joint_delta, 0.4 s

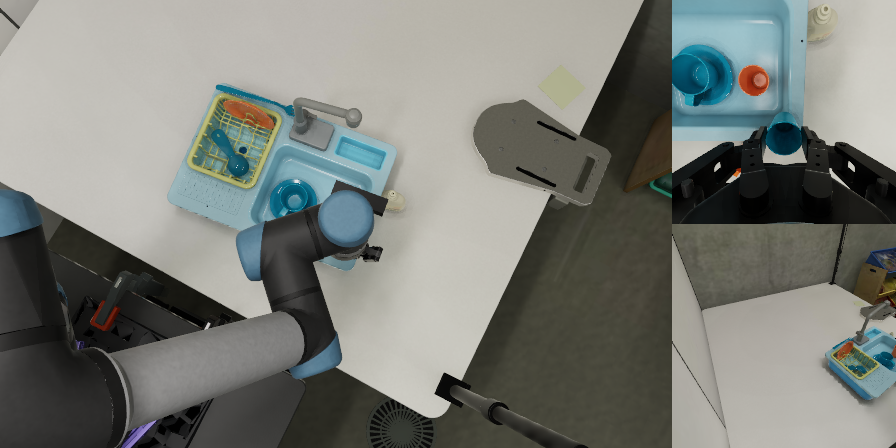R joints -225 -68 120 -142 -90 -51, 447 -262 146, -1 0 -100, 9 -100 0, 38. Camera 308 -313 1191, 16 8 -98, 45 -90 0

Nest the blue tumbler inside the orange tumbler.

R500497499506503500462
